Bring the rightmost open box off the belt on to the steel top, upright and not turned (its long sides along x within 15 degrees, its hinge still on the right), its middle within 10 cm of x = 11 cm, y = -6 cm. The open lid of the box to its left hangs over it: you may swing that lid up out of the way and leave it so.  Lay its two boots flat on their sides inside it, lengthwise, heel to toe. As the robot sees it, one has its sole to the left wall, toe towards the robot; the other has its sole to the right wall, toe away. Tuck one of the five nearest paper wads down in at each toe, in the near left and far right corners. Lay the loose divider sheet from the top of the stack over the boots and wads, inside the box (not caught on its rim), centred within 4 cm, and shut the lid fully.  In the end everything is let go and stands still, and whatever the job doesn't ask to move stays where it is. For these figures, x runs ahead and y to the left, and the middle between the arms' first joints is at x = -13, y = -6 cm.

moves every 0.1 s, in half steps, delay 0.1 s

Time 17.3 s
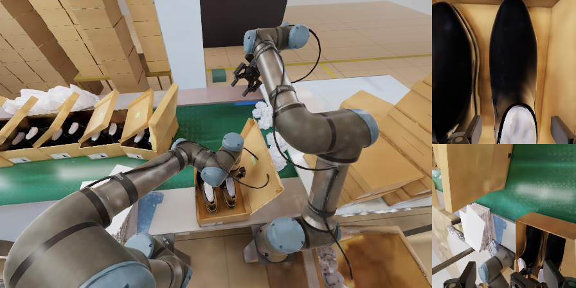C552 R520622417436567463570571507079 L511697336500600500598500519079

L500502498500502500460
L500500500500500500460
L500500500500500500460
L500500500500500500460
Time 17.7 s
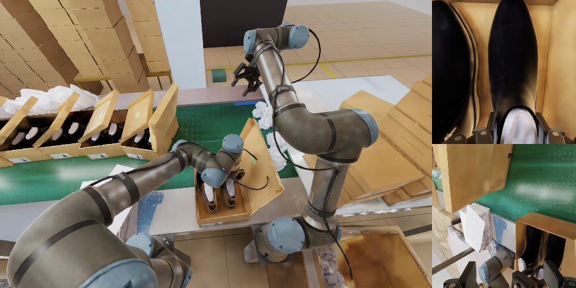C552 R520622417436567463570571507079 L511698336500600500598500518045

L500500500500500500460
L500500500500500500460
L500480498
L500460498
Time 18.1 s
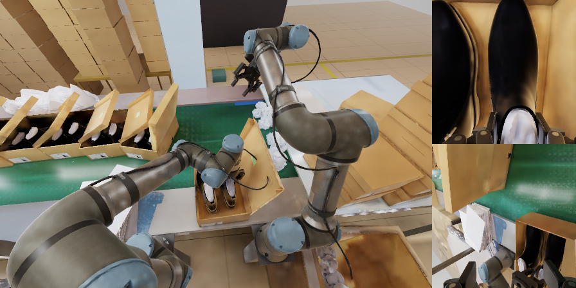C552 R520622417436567463570571507079 L511698336500600500598500518045

L500418496
L502392496
L502362494
L502352494
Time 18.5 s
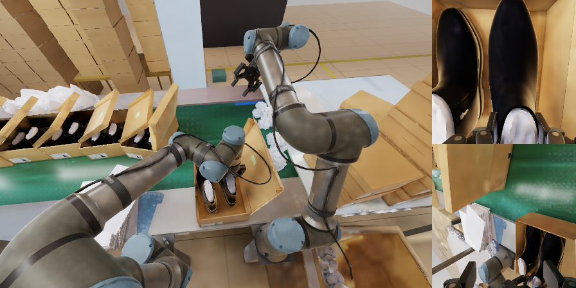C552 R520622417436567463570571507079 L511683335500600499598500518045

L498346498502500498490
L496350502502500496490
L481370525503502486490
L468386546503502476490
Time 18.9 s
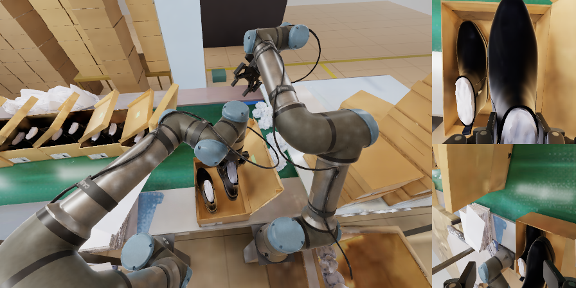C552 R520622417436567463570571507079 L511657335501600500598499518045

L444414581506504464490
L433428599506504456490
L420442614509506450490
L418446616509506448490
